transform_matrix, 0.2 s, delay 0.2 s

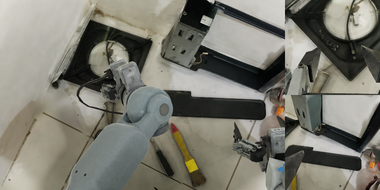R 311 -220 236, 82 9 -57, 12 -99 3, 101. L 466 121 76, 48 31 -82, 42 -90 -10, 61. Camera 107 50 1188, 27 -1 -96, -2 -100 0
right matrix: 0.562 0.121 0.819 0.311 0.090 -0.992 0.085 -0.220 0.823 0.026 -0.568 0.236; gripper: 0.101
left matrix: 0.770 0.422 0.478 0.466 0.301 -0.901 0.311 0.121 0.563 -0.095 -0.821 0.076; gripper: 0.061

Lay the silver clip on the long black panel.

left matrix: 0.754 0.461 0.468 0.509 0.360 -0.886 0.291 0.122 0.549 -0.051 -0.834 0.059; gripper: 0.062
